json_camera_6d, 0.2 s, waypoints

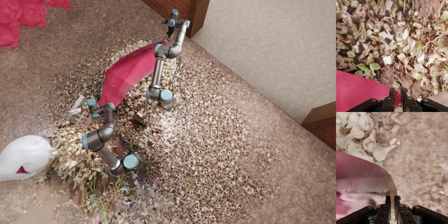R 17 -909 2061, -18 46 87, 60 -65 46, 9. L -757 43 1854, -15 43 89, -61 67 -43, 14. Camera 1927, 0 -25 -97
{"right": {"position": [0.017, -0.909, 2.061], "rotation": [-0.782, -0.602, 0.160, 0.598, -0.653, 0.465], "gripper": 0.009}, "left": {"position": [-0.757, 0.043, 1.854], "rotation": [0.780, 0.605, -0.161, -0.607, 0.669, -0.429], "gripper": 0.014}}

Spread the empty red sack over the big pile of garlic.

{"right": {"position": [0.013, -0.898, 2.085], "rotation": [-0.782, -0.603, 0.158, 0.590, -0.633, 0.501], "gripper": 0.000}, "left": {"position": [-0.752, 0.045, 1.889], "rotation": [0.780, 0.604, -0.165, -0.615, 0.690, -0.382], "gripper": 0.000}}
